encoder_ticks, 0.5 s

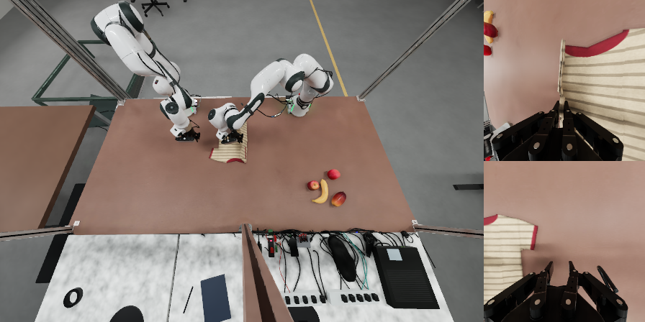R joints 72 -16 -53 -155 -21 144 37, 366 -369 123, 0 0 -100, 2 -100 0, 38. L joints -66 53 4 -65 11 93 -63, 355 -16 81, 2 47 -88, -4 -88 -47, 12. Camera 877 -12 1040, -35 1 -94, 1 100 0
2871,1864,1445,286,1814,3682,2471,38,1297,2650,2096,1311,2170,3109,1329,12

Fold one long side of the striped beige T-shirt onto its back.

2871,1864,1445,286,1814,3682,2471,38,1297,2642,2095,1299,2169,3113,1329,0
